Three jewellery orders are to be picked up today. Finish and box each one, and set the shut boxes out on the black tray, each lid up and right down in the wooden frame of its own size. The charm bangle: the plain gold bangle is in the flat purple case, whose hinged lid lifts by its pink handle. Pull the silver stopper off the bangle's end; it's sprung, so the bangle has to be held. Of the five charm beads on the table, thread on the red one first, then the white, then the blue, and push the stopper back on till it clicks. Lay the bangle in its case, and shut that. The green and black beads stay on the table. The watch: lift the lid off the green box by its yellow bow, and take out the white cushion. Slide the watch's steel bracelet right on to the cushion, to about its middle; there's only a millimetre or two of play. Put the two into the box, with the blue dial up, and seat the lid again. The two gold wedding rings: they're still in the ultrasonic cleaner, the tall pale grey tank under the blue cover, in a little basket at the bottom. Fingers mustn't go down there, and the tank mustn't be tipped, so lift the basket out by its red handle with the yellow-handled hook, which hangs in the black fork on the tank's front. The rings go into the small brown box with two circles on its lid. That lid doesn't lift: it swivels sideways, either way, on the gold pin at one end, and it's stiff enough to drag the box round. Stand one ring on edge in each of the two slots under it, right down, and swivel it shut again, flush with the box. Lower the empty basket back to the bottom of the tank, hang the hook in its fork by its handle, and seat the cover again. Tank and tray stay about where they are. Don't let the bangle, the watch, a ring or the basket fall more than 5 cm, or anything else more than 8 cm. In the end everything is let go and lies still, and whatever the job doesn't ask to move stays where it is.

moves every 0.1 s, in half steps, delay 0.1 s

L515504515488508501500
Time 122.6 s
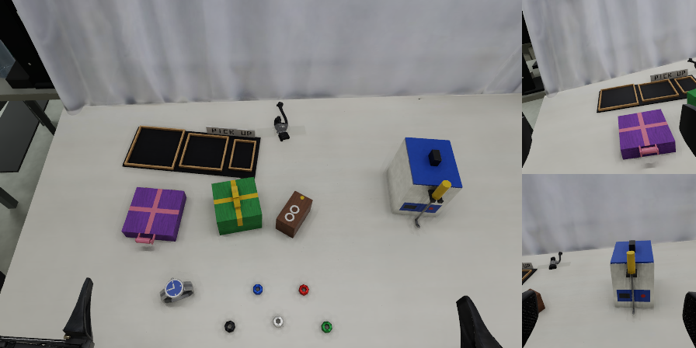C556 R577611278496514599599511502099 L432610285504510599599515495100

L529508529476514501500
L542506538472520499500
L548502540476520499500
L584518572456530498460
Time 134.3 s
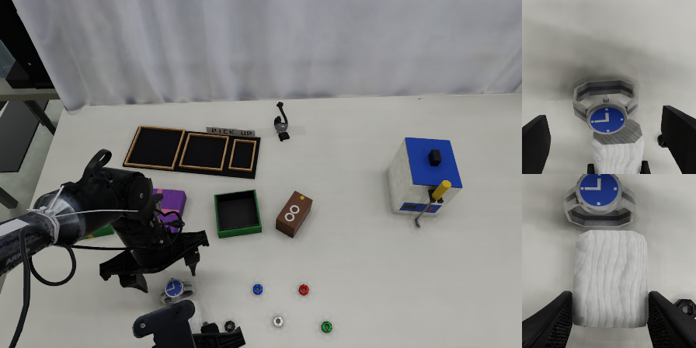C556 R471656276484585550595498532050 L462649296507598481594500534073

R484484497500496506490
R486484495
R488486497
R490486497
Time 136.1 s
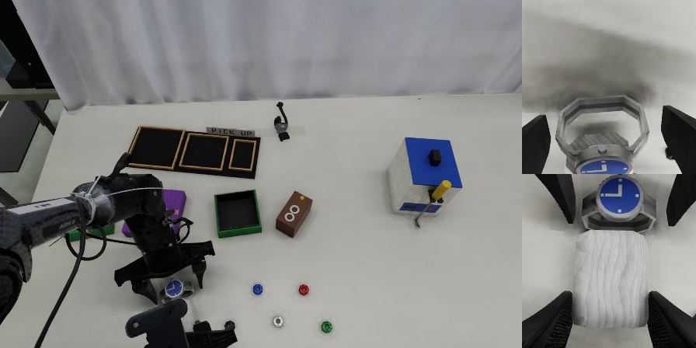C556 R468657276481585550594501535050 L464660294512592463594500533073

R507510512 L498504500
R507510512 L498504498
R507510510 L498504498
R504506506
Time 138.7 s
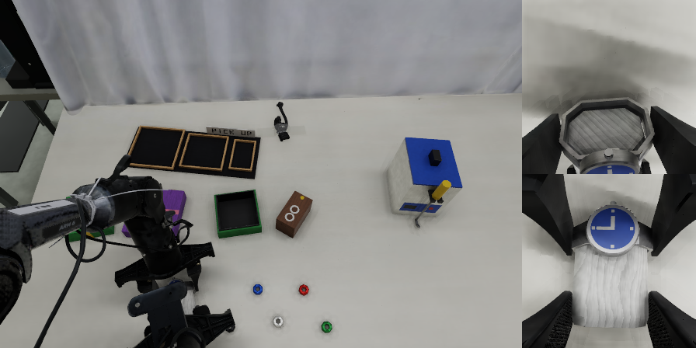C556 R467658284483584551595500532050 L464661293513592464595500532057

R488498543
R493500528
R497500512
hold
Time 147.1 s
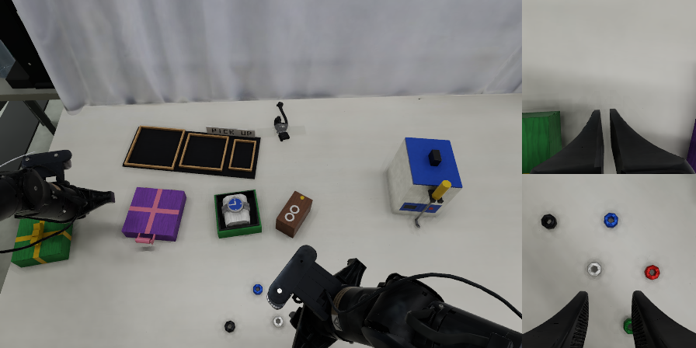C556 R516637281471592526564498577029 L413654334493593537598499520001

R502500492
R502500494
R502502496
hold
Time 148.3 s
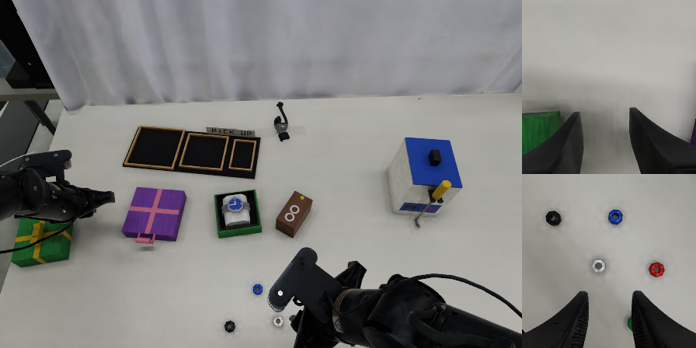C556 R516637280471593524564500577029 L413653334493593537598499520028

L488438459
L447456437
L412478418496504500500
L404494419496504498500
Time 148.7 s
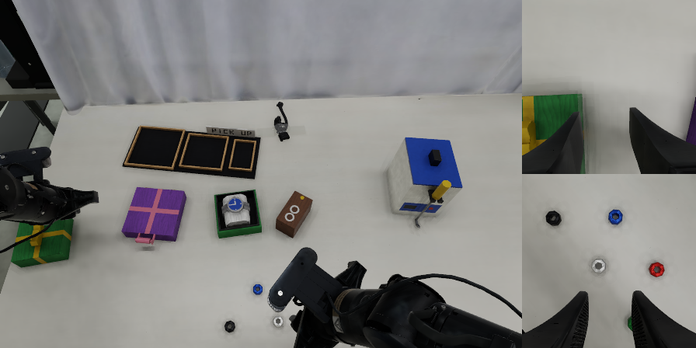C556 R516637280471593524564500577029 L405646326492592538598500521028

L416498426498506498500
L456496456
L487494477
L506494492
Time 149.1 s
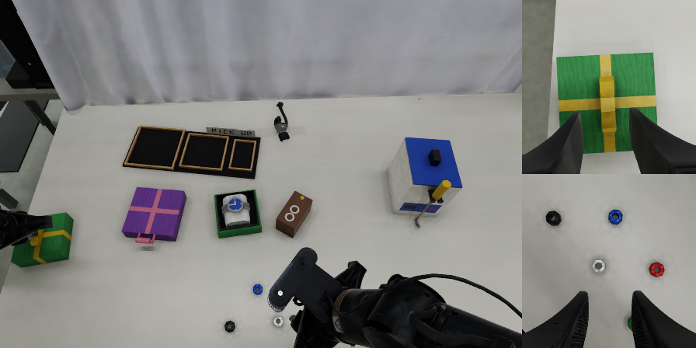C556 R516637280471593524564500577029 L394646318492593537598500520028

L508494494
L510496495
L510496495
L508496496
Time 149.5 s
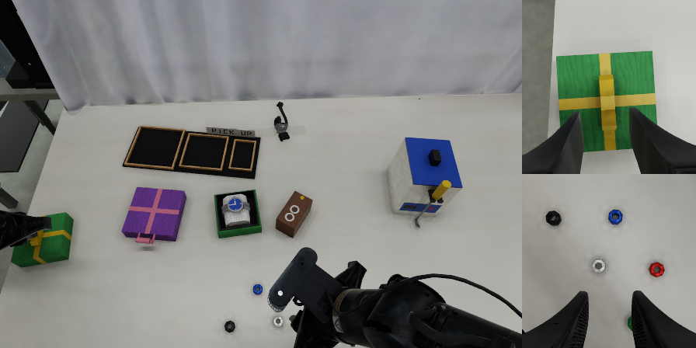C556 R516637280471593524564500577029 L394646317493593537598499519028

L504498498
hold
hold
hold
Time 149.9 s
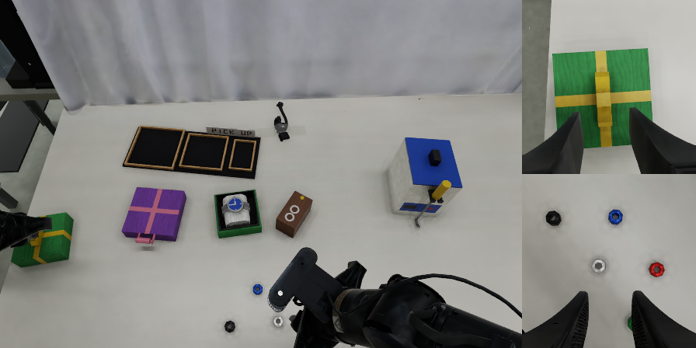C556 R516637280471593524564500577029 L395645317494593537598499519028

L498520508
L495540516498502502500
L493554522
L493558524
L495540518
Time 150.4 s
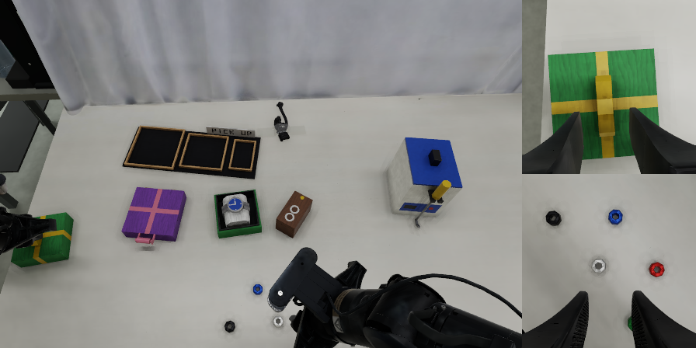C556 R516637280471593524564500577029 L394650318494593536598499518028

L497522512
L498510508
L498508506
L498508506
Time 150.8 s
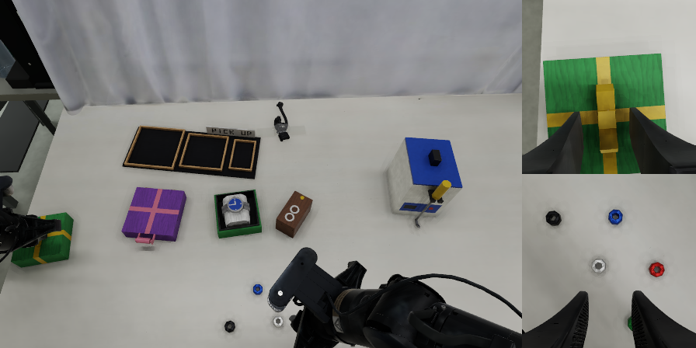C556 R516637280471593524564500577029 L394653320494593537598499518028

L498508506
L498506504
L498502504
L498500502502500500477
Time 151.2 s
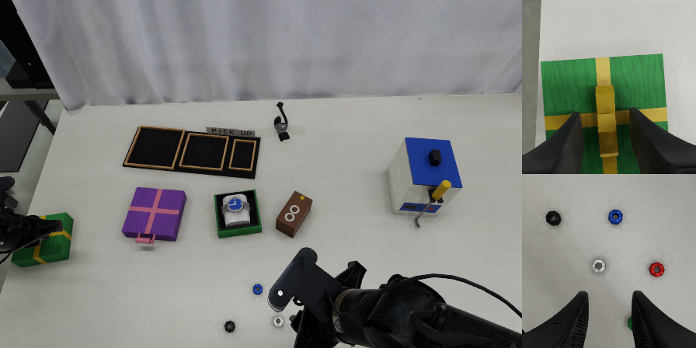C556 R516637280471593524564500577029 L394654320494593536598499518028

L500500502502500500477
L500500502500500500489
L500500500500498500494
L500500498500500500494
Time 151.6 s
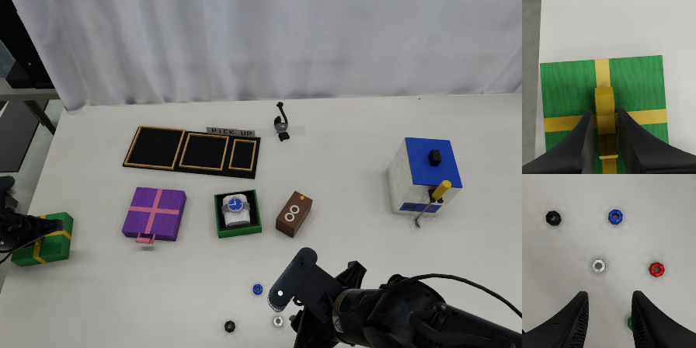C556 R516637280471593524564500577029 L394654320494593537598499518012

L500500498500500500494
L502478498
L506454500
L552440503
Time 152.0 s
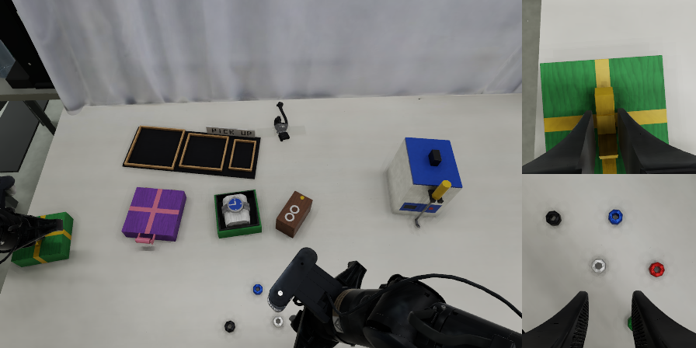C556 R516637280471593524564500577029 L394654320494593537598499519012

L597434509502500498490
L633442511504502496490
L646452505504502496490
L652458500502504496490
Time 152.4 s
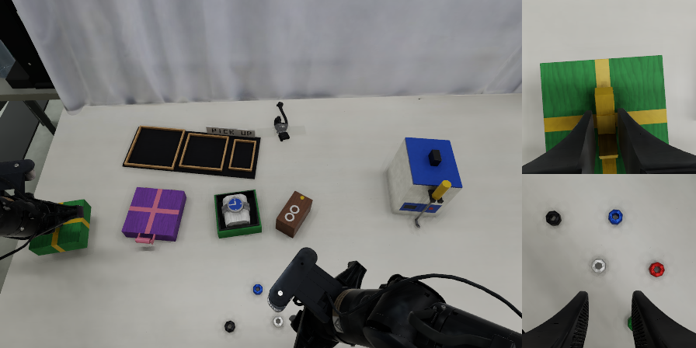C556 R516637280471593524564500577029 L409644323495592538599498517012

L650460500502504496490
L650466500
L648468504504500498490
L649468508508498498490
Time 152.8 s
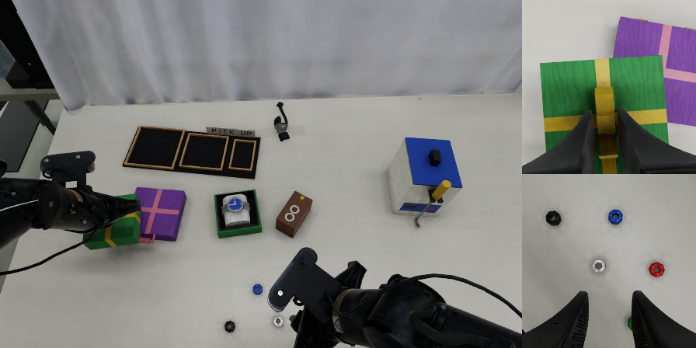C556 R516637280471593524564500577029 L439640323498592539599496513012

L649474510508498496490
L649484510506496496490
L649494508502494498490
L622496506502492500490
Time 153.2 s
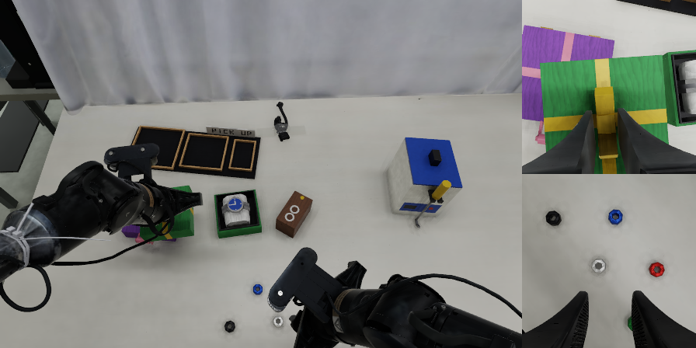C556 R516637280471593524564500577029 L462637325501591542599494512012

L596498503502492500490
L556498501502494502490
L530496500
L510494501
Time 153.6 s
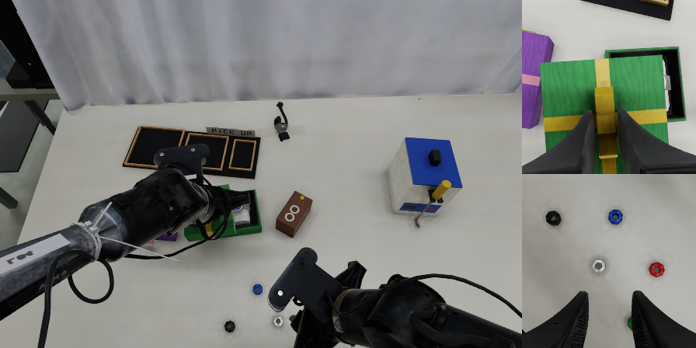C556 R516637280471593524564500577029 L478638325501590543599493514012

L500494502
L496494502
L496494502
L496494502
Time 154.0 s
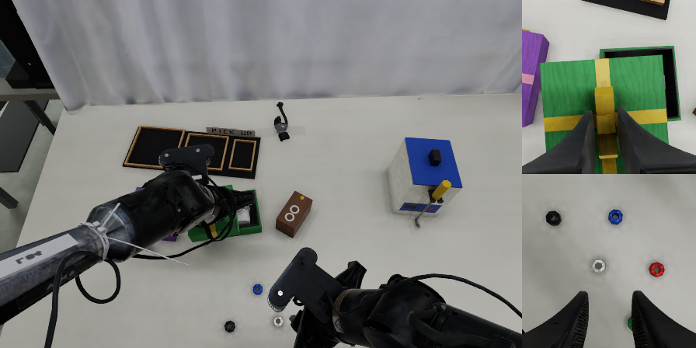C556 R516637280471593524564500577029 L479638325500590543599493515012

L496494502
L496494502
L498496502
hold
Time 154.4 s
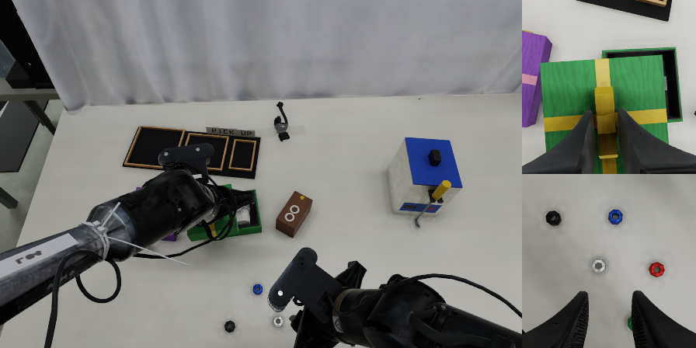C556 R516637280471593524564500577029 L478637325499590543599494515012

hold
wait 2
L519502511
L537506524500502498490
L554510535
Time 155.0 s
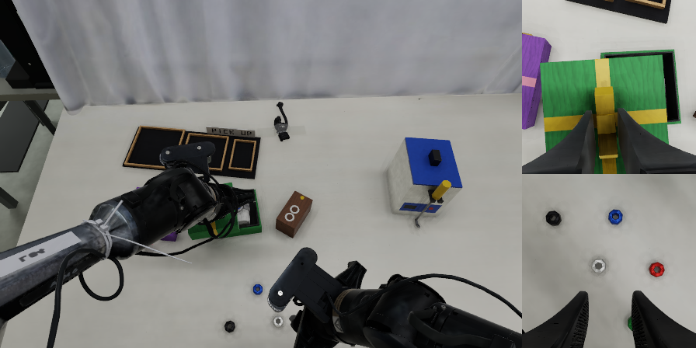C556 R516637280471593524564500577029 L480637326499590543599494515012

L562514539
L543528526
L523540513
L506540502
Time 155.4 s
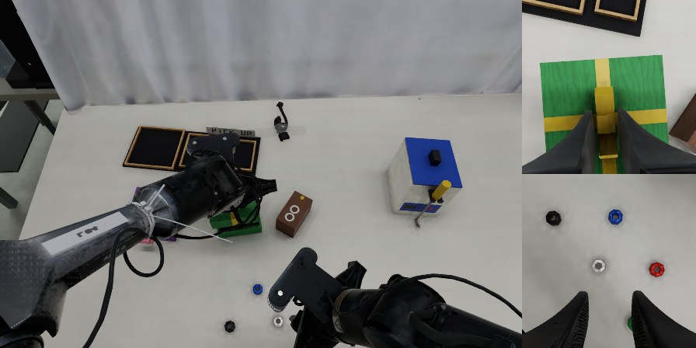C556 R516637280471593524564500577029 L488640332499590543599494514012

L506534504
L504524502
L502514500
L502508498
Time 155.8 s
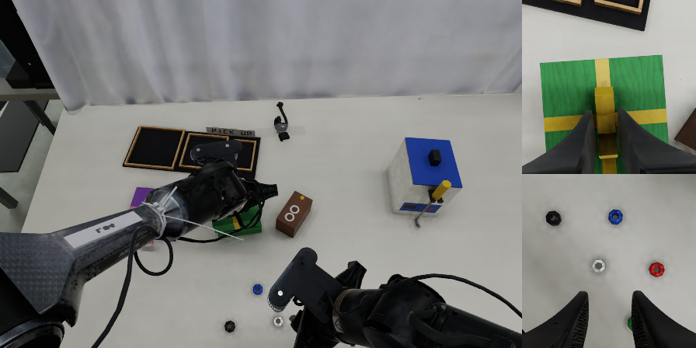C556 R516637280471593524564500577029 L488645332499590543599494515012

L502506498
L502506498
L502506498
L502504500
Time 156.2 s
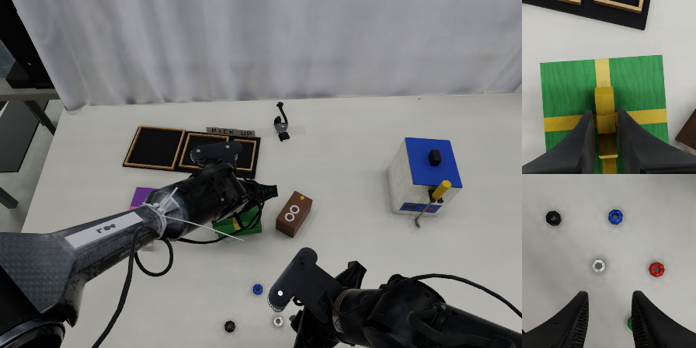C556 R516637280471593524564500577029 L488645332499590543599494515012

hold
hold
hold
hold
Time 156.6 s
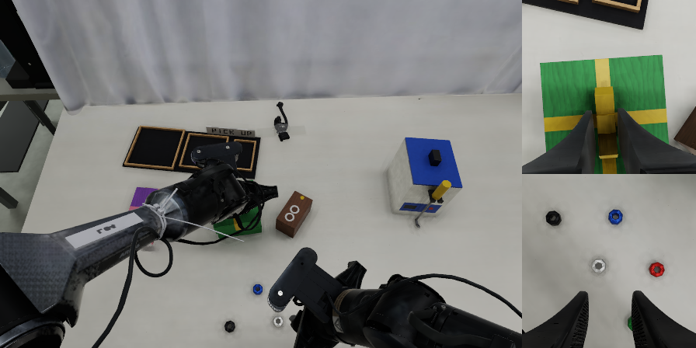C556 R516637280471593524564500577029 L489645332500590543599493515012

L502502504
L506500508
L507502512494500502490
L507502514490500505490
L505506512488500507490
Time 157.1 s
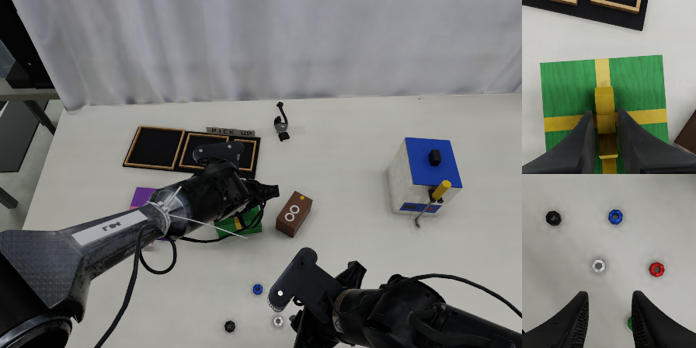C556 R516637280471593524564500577029 L490646333499591542599495514012

L502508508486498509490
L500506504490498507490
L500504502494498502490
hold
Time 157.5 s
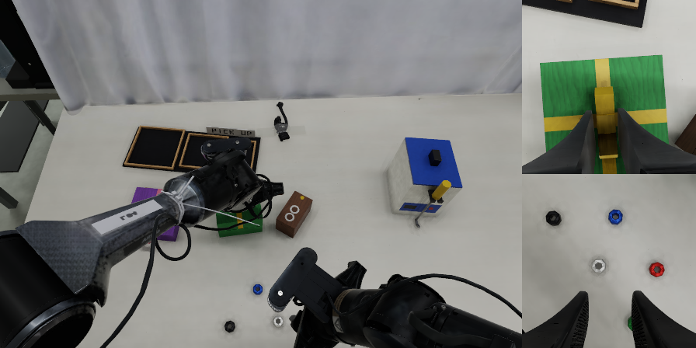C556 R516637280471593524564500577029 L490647334495593538599499514012

hold
L500500500496498500517
L500500500496498500517
L499476488496500500513
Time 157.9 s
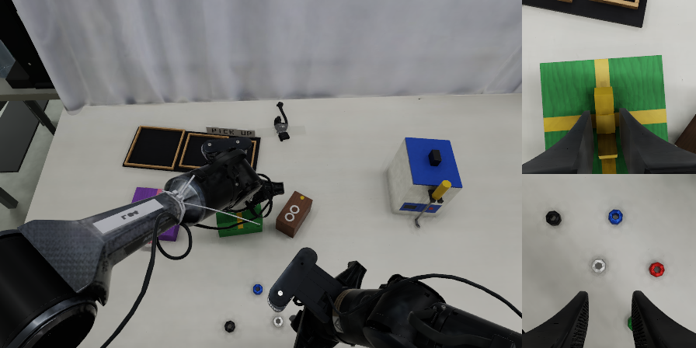C556 R516637280471593524564500577029 L491647334495593537599499514020

L499448476498502500500
L472440465494530508500
L446436463493558514500
L428462458491582522500
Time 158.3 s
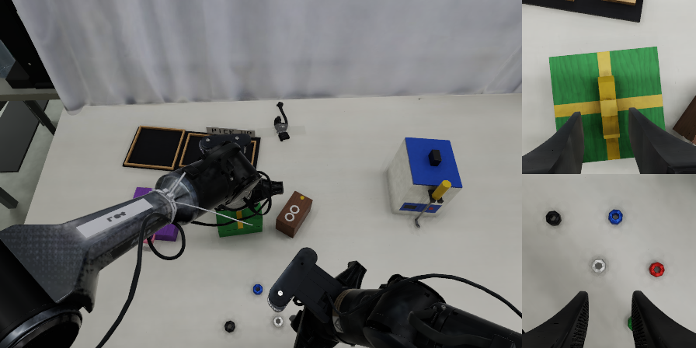C556 R516637280471593524564500577029 L488640331497594535600503501027

L416486458489590527500
L416508462491594526492
L420516466493596526492
L422518470497596524492
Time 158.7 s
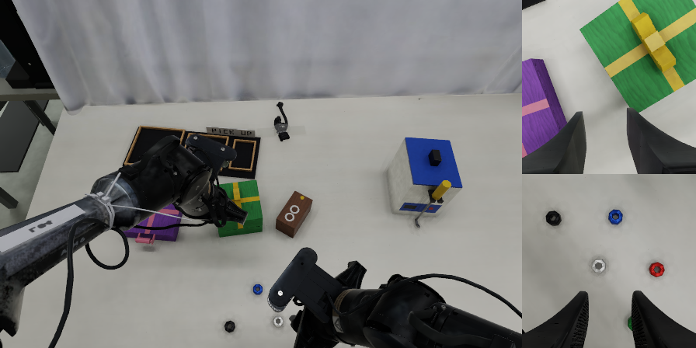C556 R516637280471593524564500577029 L475640325499596528590514458022

L422518472499596524500
L423518474505596524500
L423518474509596526500
L421516474513594525500
